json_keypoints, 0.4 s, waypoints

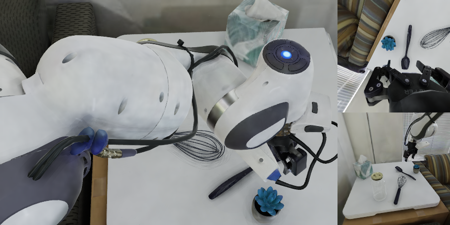R 735 -67 134, 14 -1 -99, 1 100 -1, 88. Camera 272 -341 1002, 34 46 -82, 81 -59 0
{"arm": {"points": [717.5, -65.7, 253.0, 734.3, -120.6, 134.7, 735.5, -12.9, 133.9]}}

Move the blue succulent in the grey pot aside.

{"arm": {"points": [635.1, -123.6, 239.9, 665.6, -177.5, 123.9, 665.6, -69.7, 123.9]}}
